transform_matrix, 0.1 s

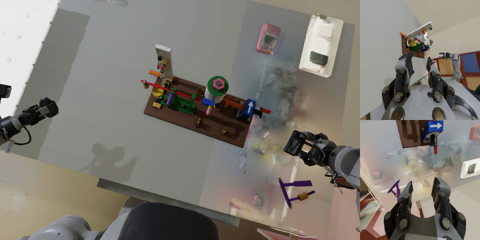R 433 -353 238, 29 32 -90, 95 -19 24, 49. L 335 439 304, 74 -63 -24, -14 -49 86, 32. Camera 242 4 1031, 21 6 -98, 26 -97 0
right matrix: 0.099 0.951 0.293 0.433 0.928 -0.195 0.319 -0.353 0.360 0.241 -0.901 0.238; gripper: 0.049
left matrix: 0.661 -0.140 0.737 0.335 0.599 -0.492 -0.631 0.439 0.451 0.859 -0.241 0.304; gripper: 0.032

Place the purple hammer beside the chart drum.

right matrix: -0.038 0.975 0.218 0.422 0.938 -0.040 0.344 -0.378 0.344 0.217 -0.914 0.233; gripper: 0.050
left matrix: 0.661 -0.140 0.737 0.335 0.600 -0.492 -0.631 0.439 0.451 0.859 -0.241 0.304
